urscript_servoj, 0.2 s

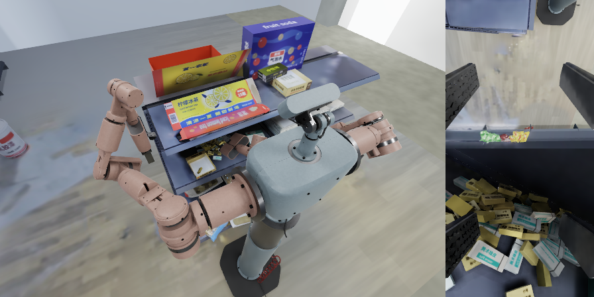R joints -61 101 29 -89 -31 79 33, 526 -10 84, 87 8 -50, 28 -89 36, 81. L joints -157 -67 124 -104 -76 137 22, 423 408 305, -2 -2 -100, -100 -6 2, 82. Camera -227 369 1003, 58 -29 -76, -45 -89 0
servoj([-1.0723, 1.7693, 0.5043, -1.5508, -0.5378, 1.3840, 0.5787]) # right
rq_move(3) # right
servoj([-2.7405, -1.1715, 2.1711, -1.8131, -1.3197, 2.3958, 0.3902]) # left
rq_move(1) # left

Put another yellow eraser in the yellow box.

servoj([-1.0484, 1.7570, 0.4864, -1.5220, -0.5111, 1.3670, 0.6130]) # right
rq_move(0) # right
rq_move(3) # left
